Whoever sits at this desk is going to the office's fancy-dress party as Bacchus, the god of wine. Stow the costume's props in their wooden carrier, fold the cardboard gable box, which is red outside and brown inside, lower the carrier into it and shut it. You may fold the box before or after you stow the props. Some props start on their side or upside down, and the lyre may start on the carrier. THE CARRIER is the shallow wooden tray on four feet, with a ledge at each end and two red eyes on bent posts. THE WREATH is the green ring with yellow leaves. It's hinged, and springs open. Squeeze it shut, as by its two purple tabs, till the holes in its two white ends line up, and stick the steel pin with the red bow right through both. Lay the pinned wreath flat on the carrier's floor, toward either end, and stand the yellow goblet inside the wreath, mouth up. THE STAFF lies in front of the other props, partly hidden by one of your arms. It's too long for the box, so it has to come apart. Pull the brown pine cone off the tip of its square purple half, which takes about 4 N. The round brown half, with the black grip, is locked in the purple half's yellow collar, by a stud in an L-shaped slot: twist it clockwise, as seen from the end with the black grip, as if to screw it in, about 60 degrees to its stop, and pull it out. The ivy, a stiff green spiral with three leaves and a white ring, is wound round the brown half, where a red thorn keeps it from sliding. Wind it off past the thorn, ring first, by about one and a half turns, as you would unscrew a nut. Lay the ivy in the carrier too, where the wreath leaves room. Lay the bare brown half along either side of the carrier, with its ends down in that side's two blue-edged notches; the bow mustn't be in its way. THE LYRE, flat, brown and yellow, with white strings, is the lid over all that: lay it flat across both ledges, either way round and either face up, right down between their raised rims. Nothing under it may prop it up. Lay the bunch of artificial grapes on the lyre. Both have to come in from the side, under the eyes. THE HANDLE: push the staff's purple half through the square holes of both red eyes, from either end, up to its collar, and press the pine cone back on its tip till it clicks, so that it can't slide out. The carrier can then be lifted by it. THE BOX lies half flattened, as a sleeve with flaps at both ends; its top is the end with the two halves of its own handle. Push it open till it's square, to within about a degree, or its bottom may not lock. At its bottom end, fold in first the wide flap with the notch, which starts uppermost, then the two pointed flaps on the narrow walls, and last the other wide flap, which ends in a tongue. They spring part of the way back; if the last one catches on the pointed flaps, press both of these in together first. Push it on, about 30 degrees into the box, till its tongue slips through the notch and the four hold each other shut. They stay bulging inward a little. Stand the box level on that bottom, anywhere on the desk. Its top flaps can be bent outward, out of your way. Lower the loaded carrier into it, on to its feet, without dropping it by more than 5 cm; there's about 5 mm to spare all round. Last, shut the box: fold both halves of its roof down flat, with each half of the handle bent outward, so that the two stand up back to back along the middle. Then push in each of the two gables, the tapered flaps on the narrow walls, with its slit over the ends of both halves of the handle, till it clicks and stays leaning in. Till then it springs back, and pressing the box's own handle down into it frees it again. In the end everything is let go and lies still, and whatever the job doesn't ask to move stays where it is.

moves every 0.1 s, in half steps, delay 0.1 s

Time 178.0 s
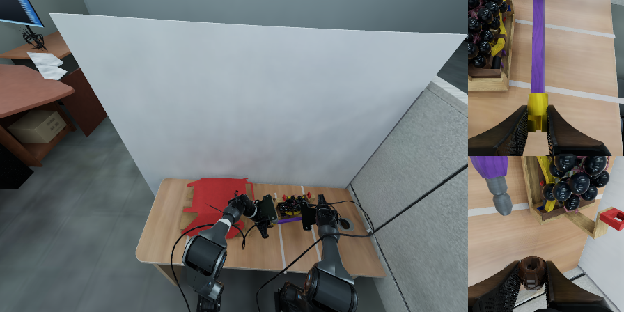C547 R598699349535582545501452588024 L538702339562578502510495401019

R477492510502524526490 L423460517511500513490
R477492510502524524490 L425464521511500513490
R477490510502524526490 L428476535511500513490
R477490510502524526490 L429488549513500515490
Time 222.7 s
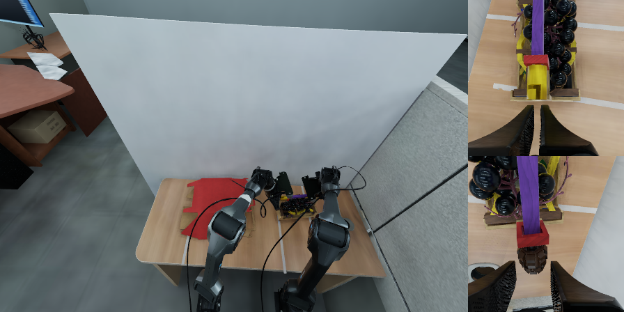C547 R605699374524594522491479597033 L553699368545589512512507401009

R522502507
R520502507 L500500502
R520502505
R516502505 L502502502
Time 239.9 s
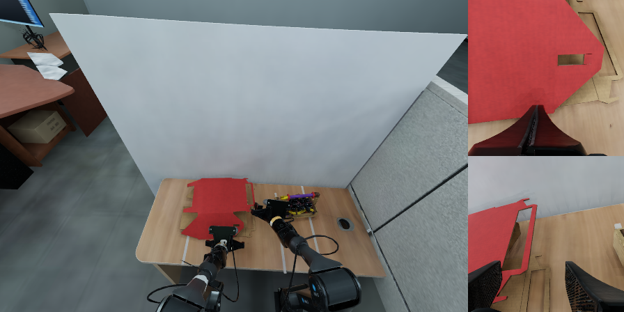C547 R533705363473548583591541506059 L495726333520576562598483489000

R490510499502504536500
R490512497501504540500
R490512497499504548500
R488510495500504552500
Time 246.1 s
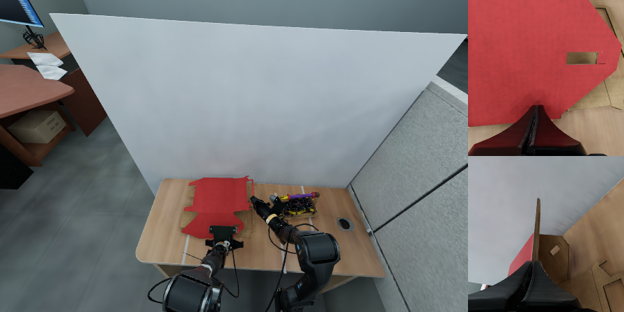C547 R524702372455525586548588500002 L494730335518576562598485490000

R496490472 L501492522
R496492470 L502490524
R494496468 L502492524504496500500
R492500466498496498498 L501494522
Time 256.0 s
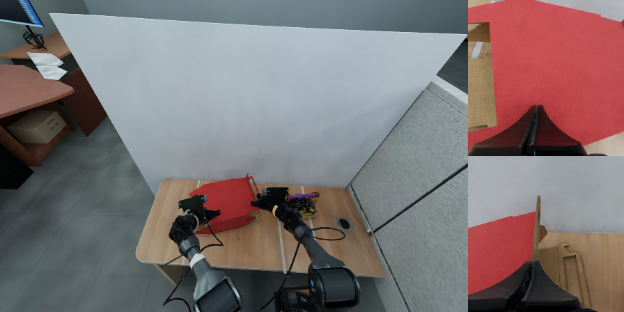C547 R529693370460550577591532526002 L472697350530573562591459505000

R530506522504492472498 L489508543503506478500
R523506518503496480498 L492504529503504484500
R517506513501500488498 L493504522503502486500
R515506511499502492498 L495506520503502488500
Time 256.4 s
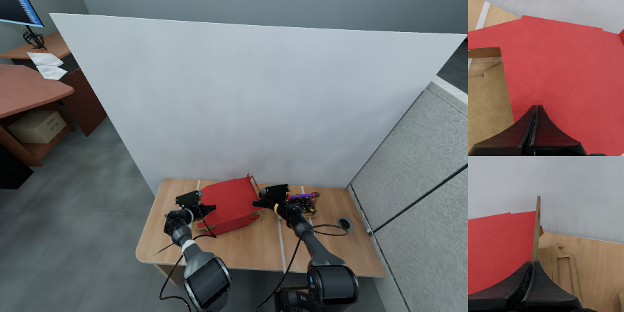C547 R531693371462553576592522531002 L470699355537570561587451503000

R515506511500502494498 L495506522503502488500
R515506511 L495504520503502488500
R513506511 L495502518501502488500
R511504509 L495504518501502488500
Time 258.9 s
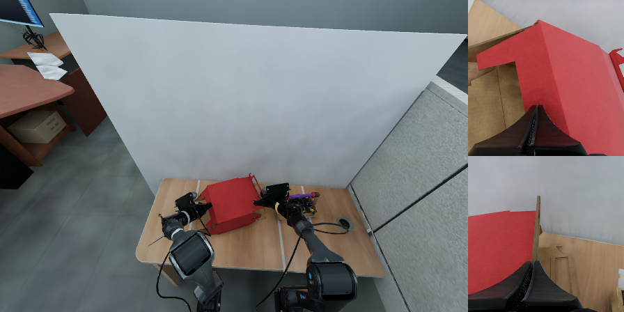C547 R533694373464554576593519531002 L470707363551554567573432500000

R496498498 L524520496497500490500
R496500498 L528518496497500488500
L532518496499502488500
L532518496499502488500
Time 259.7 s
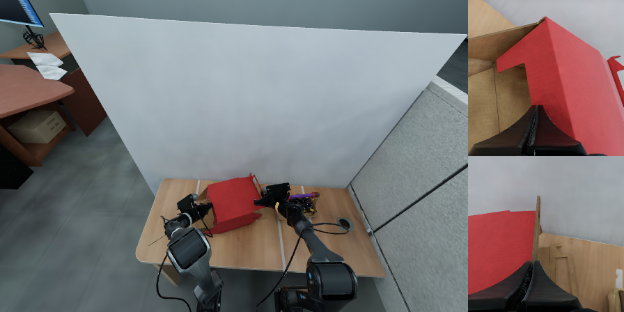C547 R534694373465554576594519530002 L472709364552550570568427501000

R496500498 L523508488496506496500
R496500498 L523508488496506496500
L519508491498504496500
L514506493
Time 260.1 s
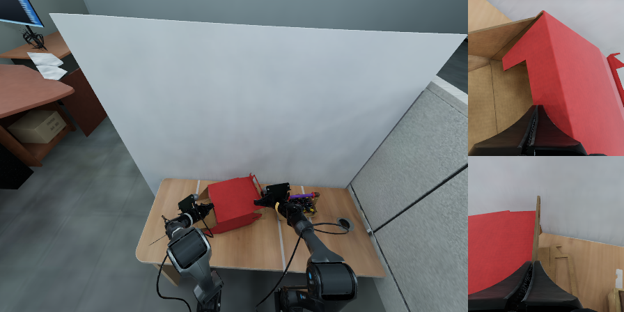C547 R534694373465554576594519530002 L474709363553550568568426501000

L506502496
hold
hold
hold
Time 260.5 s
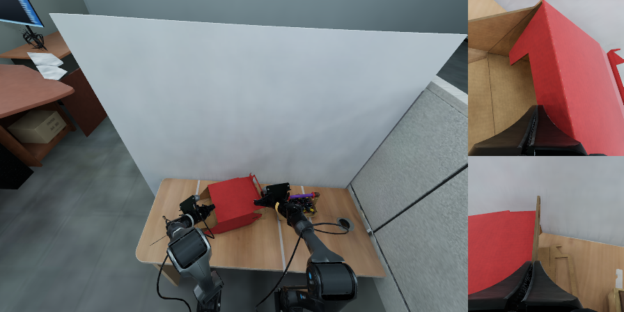C547 R534694373465554576594519530002 L475710363554550568567426502000

L506496502
L510494505
L512494505
L512494505
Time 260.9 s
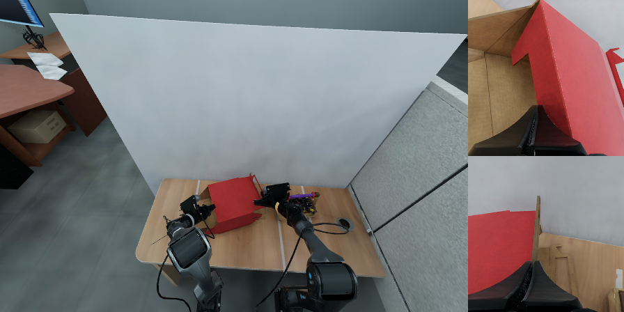C547 R534694373465554576594519530002 L477710363555550567567425501000

L512494505
L510496503
L504496504
L500494504
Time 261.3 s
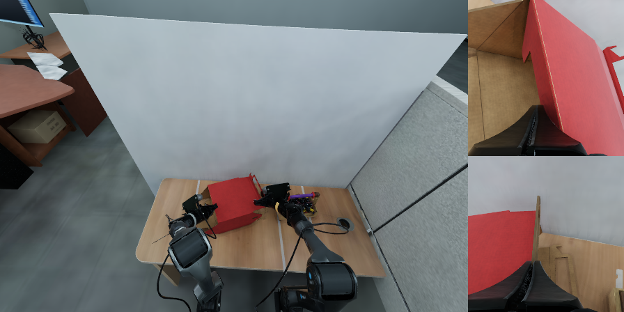C547 R534694373465554576594519530002 L478710363555549567566425501000

L498494502
L498494502
L498492502
L498494502
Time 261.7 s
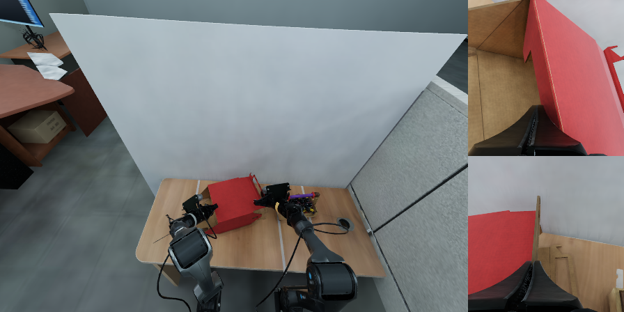C547 R534694373465554576594519530002 L478710363555550567567425501000

L498496502
hold
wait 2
L472498494
L445498486
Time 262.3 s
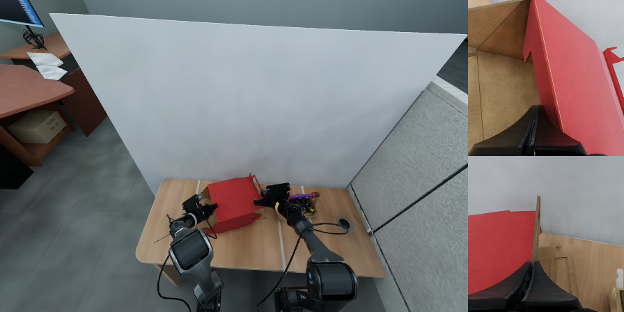C547 R533694373464554576593519530002 L478709363554550568567426501000

L427498487500506506500
R510500501 L419502493503510510500
R514502503500506498498 L436510508503520520500
R514502503500506498498 L451518519504528528500
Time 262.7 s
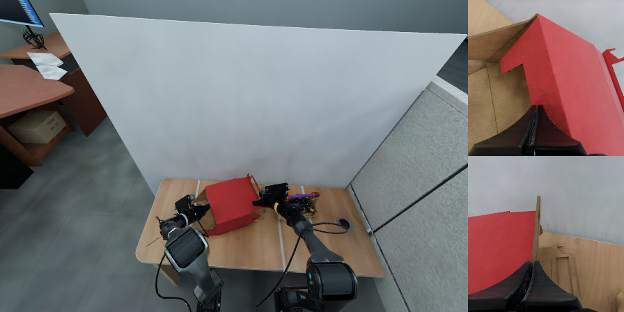C547 R531693372462554575592520532002 L468708363556550566569428496000

R512502503 L462524531504534532500
R512500503 L468528534506536534500
R508500501 L466526536506538534500
R508500501 L462522537508538534500
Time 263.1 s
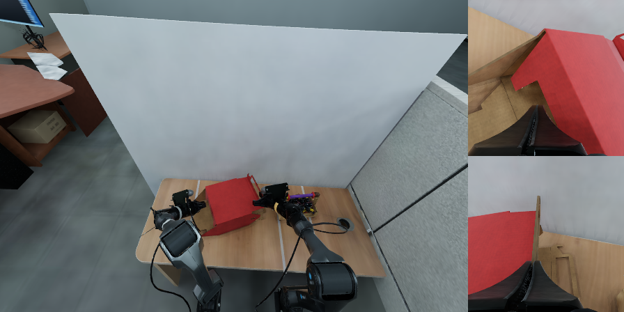C547 R532694372462554575593520532002 L464710368559557557577440479000

R506500502 L457518539508536536500
R506500502 L455514539510536535500
R506500502 L454514537510534535500
R504500502 L454516535508534536500
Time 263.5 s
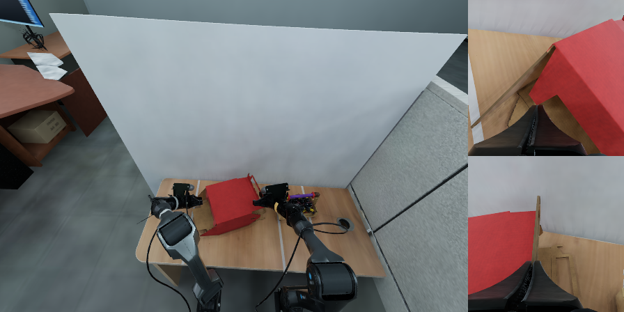C547 R532694373463554576593521531002 L458711375559564548580457459000

L456518535509534538500
L456522533509534538500
L462526533509534538500
L466530530507532538500
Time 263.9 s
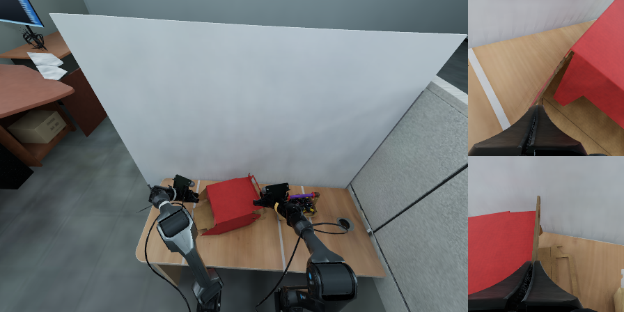C547 R532694373463554576593520531002 L454713381556572541577474441000

L474536530507534538500
L478540528507534538500
L484546527506536536500
L488552527506536536500
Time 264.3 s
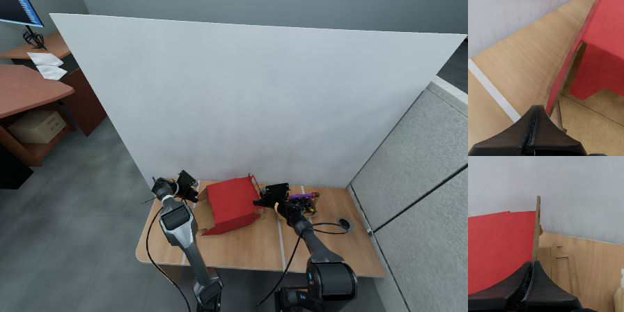C547 R532694373463554576593520531002 L454717385550580532566488425000

L495556520506534534500
L503558514506534532500
L509542491505522520500
L514528469505512508500
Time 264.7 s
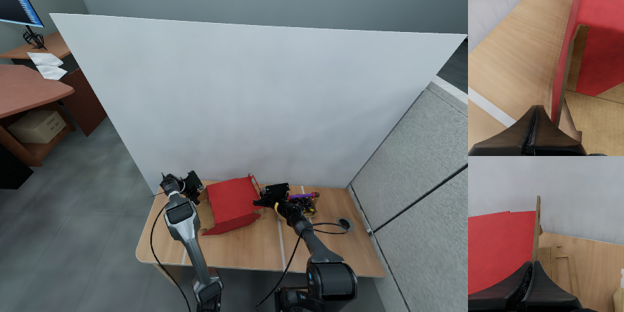C547 R532694373463554576593520531002 L457724387545586525550499413000

L523518456502504496500
L531510458503502490500
L536504474503502488500
L535504486503502488500
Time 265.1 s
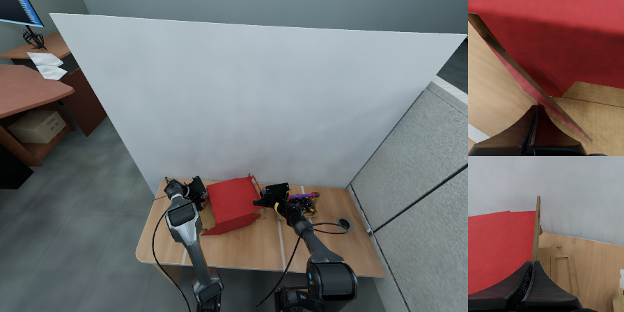C547 R533694373464554576593519531002 L464726380550584523547497412000

R496500498 L536504492501502488500
R496500498 L526504496501502492500
R496500498 L522502501500502494500
L520502503500502494500
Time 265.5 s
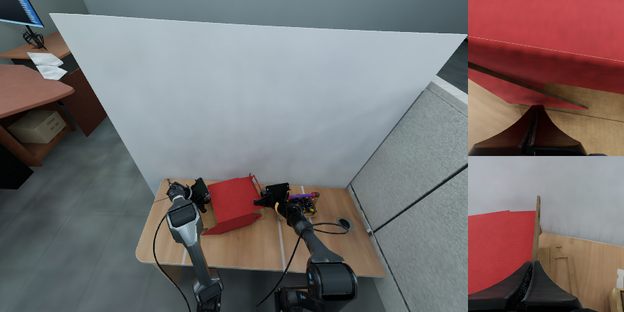C547 R533694373465554576594518530002 L469726379554581523545495411000

R496500498 L520502505500502494500
L520502505499502492500
R496500498 L518504505497500492500
R496500498 L518506505497502492500
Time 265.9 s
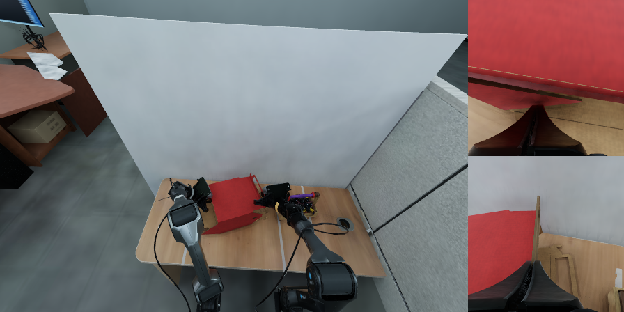C547 R534694373465554577594519529002 L471725379556580523544494411000

R496500498 L518508507497502492500
R496500498 L512508505
R496500498 L504506506
R496500498 L500504506
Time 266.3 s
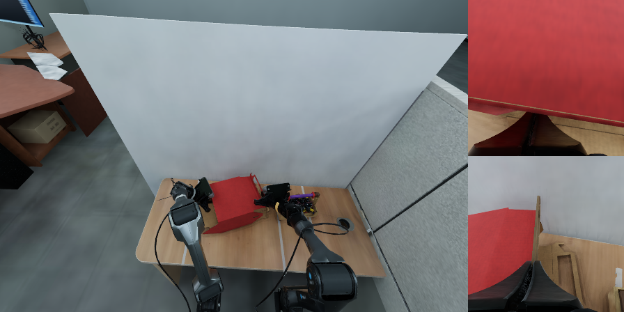C547 R534694373465554577594519529002 L474726379559578521543491410000

R496500498 L498504506
R496500498 L498506506
R496500498 L498504506
R496500498 L496504506
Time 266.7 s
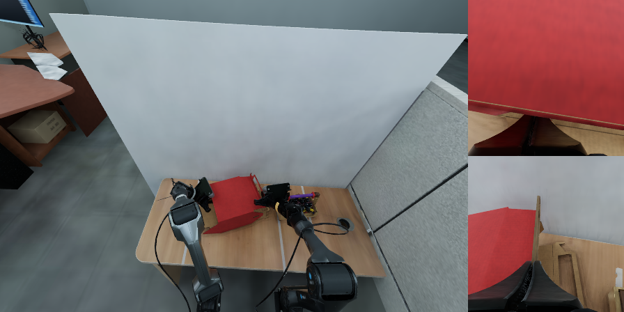C547 R534694373465554577594520529002 L474726379560578520543491410000

L496502506
L496500504
L496500504
L498500502
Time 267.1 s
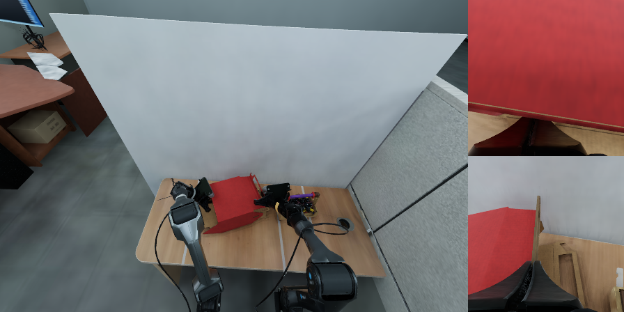C547 R534694373465554577594520529002 L474726380560578521543491410000

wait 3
L470500494503496508500
L439500486503494512500
L430496469501490512500
L431490451497488510500
R510500503 L452488435490484507500
R512500503 L467488426488484501500
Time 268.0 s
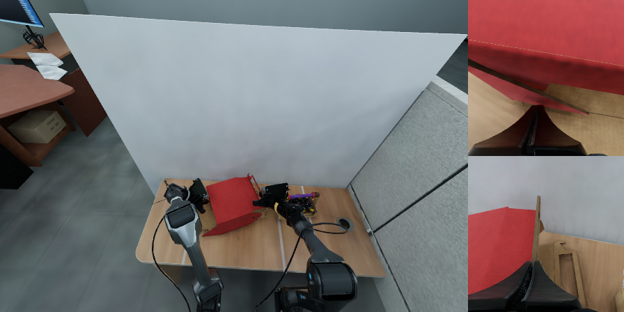C547 R532694372462554575593520532002 L465724376555580525549494413000

R512500503 L478486413484480497500
R512500503 L483486403482476495500
R510500503 L487486403482476493500
R506500504 L495488400481476491500
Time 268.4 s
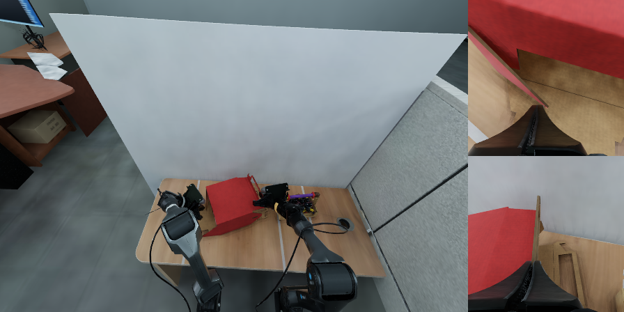C547 R532694372462554575593520532002 L462721364553580527559488420000

R506500502 L503490398479476491500
R506500502 L507490399479478491500
R504498502 L515494399479476489500
L519496396481476489500
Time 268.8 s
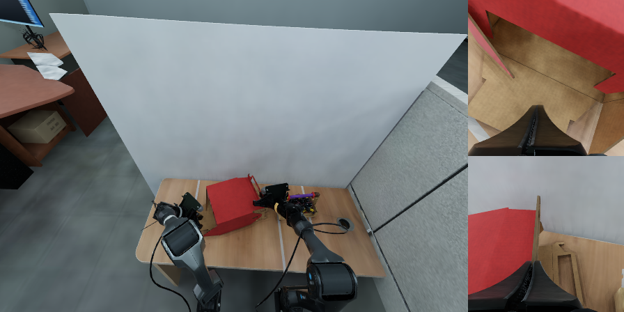C547 R532694372463554576593520531002 L463719350553580528569479431000

L520498408481478489500
L527502418479474487500
L531508422477468484500
L530514438475462482500
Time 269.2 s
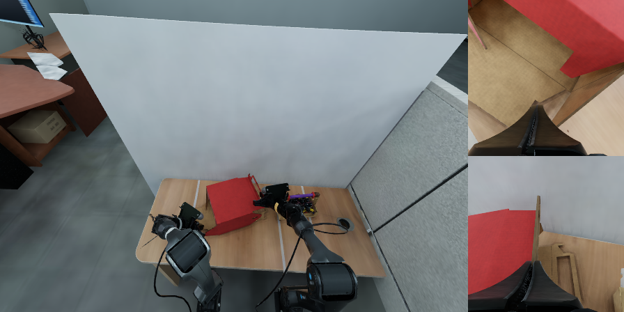C547 R532694372463554576593520531002 L466718339553579530577470444000

L525518458473460480500
L517522479475458480500
L509524491475454482500
L508528495473454482500
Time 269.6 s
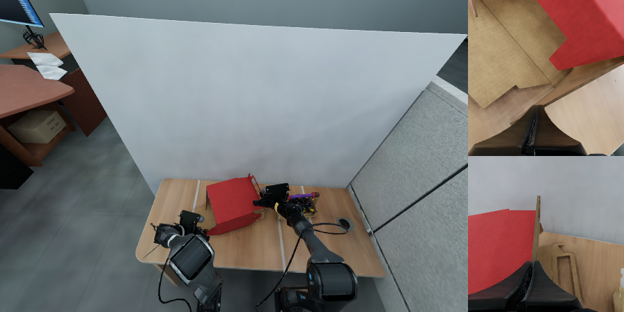C547 R533694372463554576593520531002 L468720335554577533583456466000

L512530495471456480500
L514532499470458478500
L516534503470462478500
L517526511470464476500
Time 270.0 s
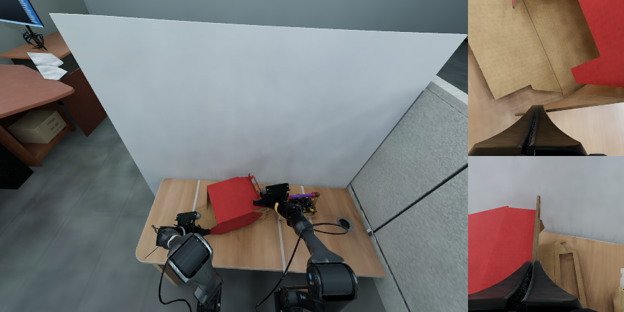C547 R533694372463554576593520531002 L468723338552577538584447493000

L517520519472466474500
L517512519472464472500
L513508521474464472500
L513506519474464472500
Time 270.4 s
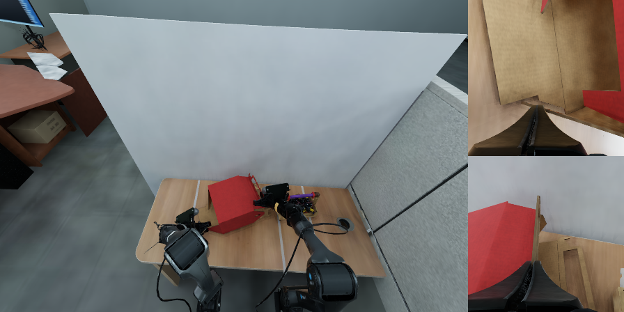C547 R533694372463554576593520531002 L470725342555574538575436517000

L513506519474464472500
L515504519474462472500
L515504519474462474500
L517504519474464474500
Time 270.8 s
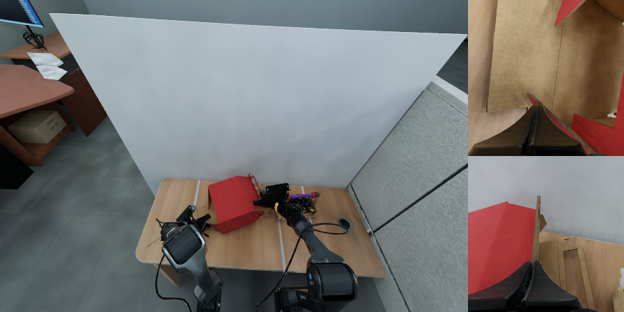C547 R533694372463554576593520531002 L472725346557571541558429540000

L519506517474464472500
L521506515474464472500
L523504512472464472500
L524506506472464470500
